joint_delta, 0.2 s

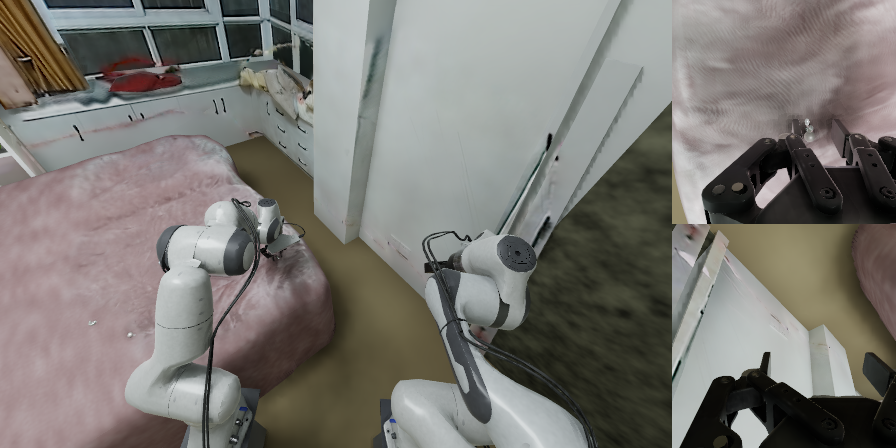R joints -3 -63 -6 -161 -4 127 -9, 349 -353 406, 48 -1 -88, -3 100 -3, 88. L joints -6 35 2 -109 -2 143 -44, 622 265 33, -3 1 -100, -64 77 3, 35. Camera -126 -31 1080, 69 2 -73, 6 -100 3

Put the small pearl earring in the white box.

L503519497511494522500499
